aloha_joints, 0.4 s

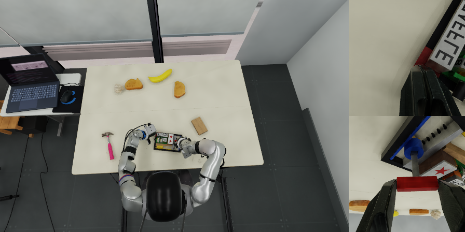R joints -107 -46 136 -17 -47 7 22, 291 -71 74, 40 24 -88, -43 90 5, 44. L joints -53 25 -37 49 -8 12 -54, 359 69 24, 26 -63 -74, -93 -37 -1, 0. Camera 68 -35 1104, 35 -2 -94, -7 -100 0
[-0.920, 0.441, -0.649, 0.858, -0.145, 0.210, -0.946, 0.00, -1.874, -0.809, 2.381, -0.302, -0.825, 0.116, 0.377, 0.54]

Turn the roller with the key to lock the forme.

[-0.918, 0.440, -0.654, 0.855, -0.141, 0.223, -0.944, 0.00, -1.865, -0.852, 2.376, -0.134, -1.151, -0.084, 0.057, 0.39]
